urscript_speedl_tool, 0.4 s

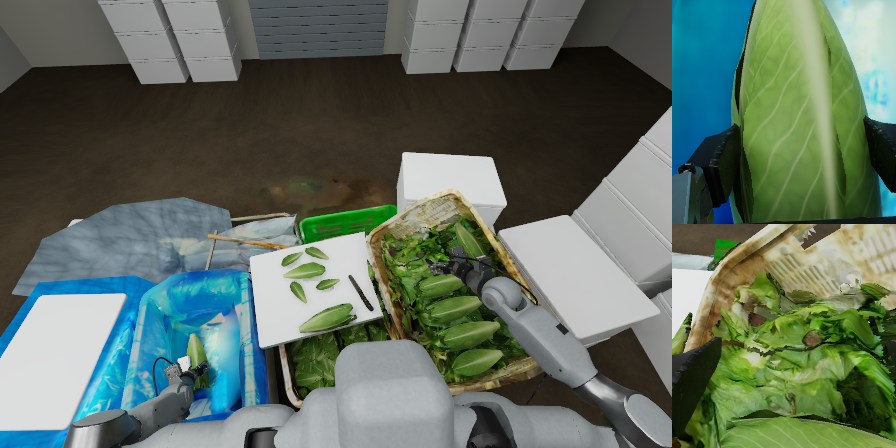R 357 952 606, -27 57 77, 94 -1 34, 100. L -579 1310 320, -22 82 52, 92 0 39, 67. Camera 1622, -1 78 62, 100 1 0

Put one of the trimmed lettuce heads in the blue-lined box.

speedl(in_tool([0.000, 0.000, 0.000, 0.00, 0.00, 0.00]), a=5) # right
rq_move(0) # right
speedl(in_tool([0.002, 0.000, -0.001, 0.00, 0.00, 0.00]), a=5) # left
rq_move(101) # left
